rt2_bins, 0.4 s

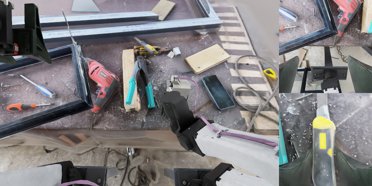R 286 -120 22, 82 -4 -58, -5 -100 1, 38. L 275 275 316, 46 -1 -89, 2 -100 2, 87. Camera 52 1 570, 46 2 -89, 2 -100 -1

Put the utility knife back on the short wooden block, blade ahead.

0 154 124 173 132 123 130 157 128 128 128 128 128 128 0
